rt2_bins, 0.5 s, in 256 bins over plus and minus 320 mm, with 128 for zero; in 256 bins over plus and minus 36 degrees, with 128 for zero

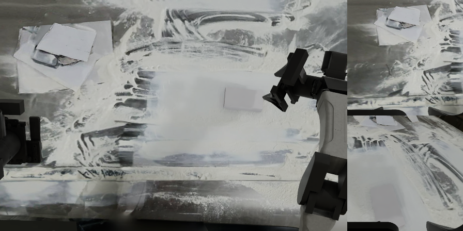R 586 -312 110, 48 75 -46, 87 -45 18, 74. L 336 302 221, 72 0 -70, 0 -100 -1, 74. Camera -64 -56 1140, 47 1 -88, 3 -100 0

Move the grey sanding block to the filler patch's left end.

0 129 128 127 129 128 131 0 128 128 128 128 128 128 2
